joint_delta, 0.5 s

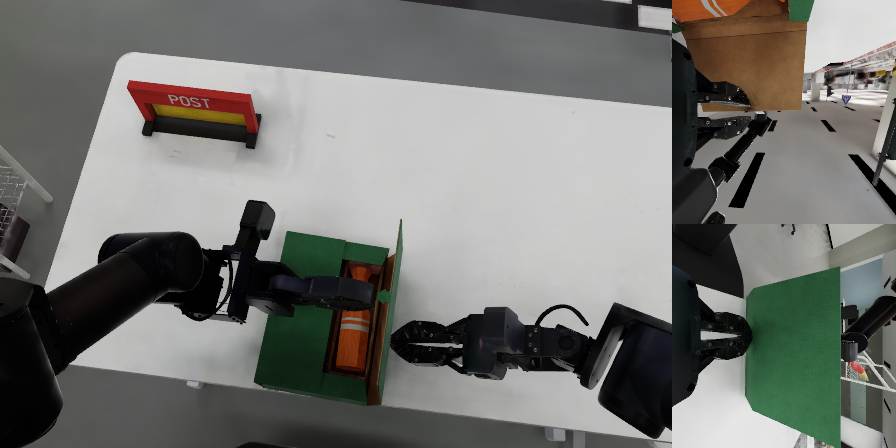R joints -48 -43 107 -72 -40 -29 24, 308 -52 46, 3 87 -50, 100 -4 0, 0. L joints -39 29 -73 -51 91 47 -81, 336 15 192, -5 -96 29, 1 28 96, 19. Camera 141 28 926, 37 4 -93, 12 -99 0

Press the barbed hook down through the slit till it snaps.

L495501492519488498475501
